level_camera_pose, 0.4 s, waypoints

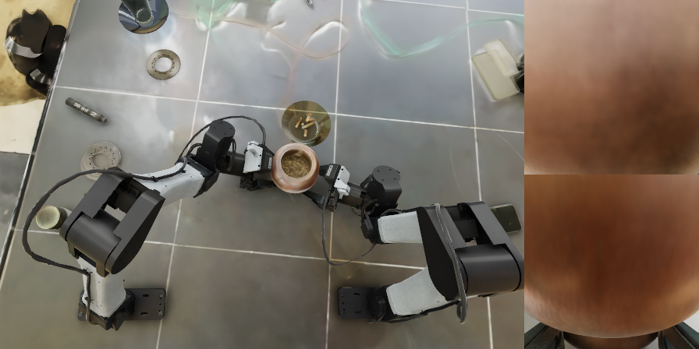R 134 724 153, -89 25 37, 39 1 92, 60. L 60 725 172, 95 29 -11, -11 -4 -99, 61. Camera 772, 3 97 22, 100 -3 0
R533681288411525537539501592060 L515681293595529489489496401061

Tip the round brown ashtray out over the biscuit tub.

R529686287407522531530495595059 L519685286594524477476501403059
